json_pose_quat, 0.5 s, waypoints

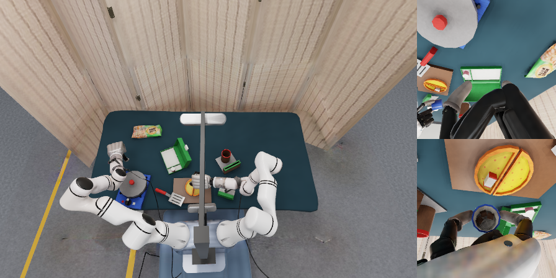R 316 15 102, 56 11 -82, -17 99 2, 42, tips 14 91 127, 5 128 152, -8 78 94, -25 81 77, -43 76 77. L 432 413 221, 15 -43 -89, 94 35 0, 45, tips 22 91 124, 45 128 144, 34 76 79, 51 74 70, 61 80 51. Camera -149 -3 1396, 49 -3 -87, -5 -100 1
{"right": {"position": [0.316, 0.015, 0.102], "rotation": [0.295, -0.078, 0.952, 0.034], "gripper": 0.042, "thumb": [0.014, 0.091, 0.127], "index": [0.005, 0.128, 0.152], "middle": [-0.008, 0.078, 0.094], "ring": [-0.025, 0.081, 0.077], "little": [-0.043, 0.076, 0.077]}, "left": {"position": [0.432, 0.413, 0.221], "rotation": [0.192, 0.556, 0.797, -0.137], "gripper": 0.045, "thumb": [0.022, 0.091, 0.124], "index": [0.045, 0.128, 0.144], "middle": [0.034, 0.076, 0.079], "ring": [0.051, 0.074, 0.070], "little": [0.061, 0.080, 0.051]}}

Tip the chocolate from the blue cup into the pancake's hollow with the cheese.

{"right": {"position": [0.310, 0.032, 0.081], "rotation": [0.298, -0.093, 0.950, 0.031], "gripper": 0.020}, "left": {"rotation": [0.192, 0.555, 0.798, -0.136], "gripper": 0.050}}
